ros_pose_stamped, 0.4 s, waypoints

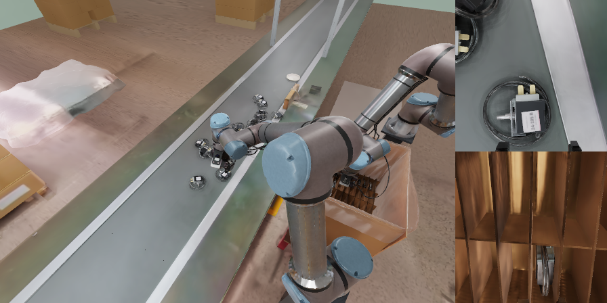R 130 -55 -70, 6 -37 -93, 98 20 -2, 23. L 594 408 97, 0 0 -100, -100 10 0, 49. Camera 143 874 958, 44 -49 -75, -76 -65 -2
right_pose: {position: {x: 0.1298, y: -0.0549, z: -0.0702}, orientation: {x: 0.618, y: 0.763, z: -0.127, w: 0.141}}
right_gripper: {position: 0.0234}
left_pose: {position: {x: 0.5943, y: 0.4076, z: 0.0966}, orientation: {x: 0.671, y: -0.741, z: -0.002, w: 0.000}}
left_gripper: {position: 0.0487}

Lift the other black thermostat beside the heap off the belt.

right_pose: {position: {x: 0.1167, y: -0.0397, z: 0.0598}, orientation: {x: 0.618, y: 0.762, z: -0.127, w: 0.144}}
right_gripper: {position: 0.0241}
left_pose: {position: {x: 0.5941, y: 0.4072, z: 0.0970}, orientation: {x: 0.669, y: -0.743, z: -0.003, w: 0.004}}
left_gripper: {position: 0.0482}
